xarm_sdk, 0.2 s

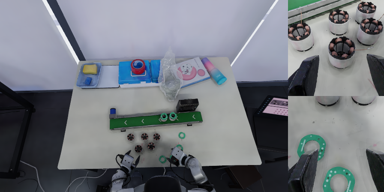R 212 -84 40, 42 62 -67, 83 -56 0, 54. L 207 122 67, 79 -44 -42, -48 -88 1, 53. Camera 51 51 1084, 46 1 -89, 0 -100 -2
right.set_servo_cartesian([211.8, -84.4, 39.5, 179.6, -48.3, 56.2])
right.set_gripper_position(576)
left.set_servo_cartesian([206.8, 122.5, 66.5, 178.5, -65.0, -27.4])
left.set_gripper_position(569)

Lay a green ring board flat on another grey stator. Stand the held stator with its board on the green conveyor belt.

right.set_servo_cartesian([177.7, -71.4, 35.2, 180.6, -45.6, 60.5])
right.set_gripper_position(574)
left.set_servo_cartesian([206.7, 122.6, 66.3, 178.5, -65.0, -27.4])
left.set_gripper_position(574)
